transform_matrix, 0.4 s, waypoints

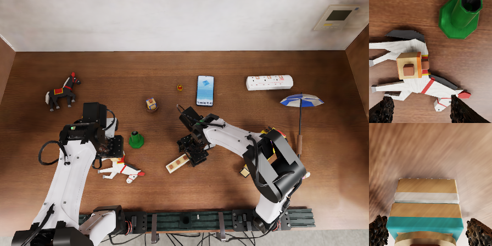R 228 6 17, -20 32 -92, -84 -54 0, 63. L 229 258 125, 13 0 -99, 4 -100 1, 50. Camera 14 29 860, 39 -2 -92, -2 -100 1
right matrix: 0.495 -0.845 -0.202 0.228 -0.781 -0.535 0.323 0.006 -0.381 -0.002 -0.925 0.017; gripper: 0.063
left matrix: 0.990 0.040 0.134 0.229 0.041 -0.999 -0.004 0.258 0.133 0.010 -0.991 0.125; gripper: 0.050

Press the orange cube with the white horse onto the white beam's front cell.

right matrix: 0.498 -0.843 -0.202 0.229 -0.781 -0.538 0.318 0.007 -0.377 -0.001 -0.926 0.016; gripper: 0.058
left matrix: 0.989 0.048 0.140 0.230 0.049 -0.999 0.000 0.257 0.140 0.007 -0.990 0.126; gripper: 0.051
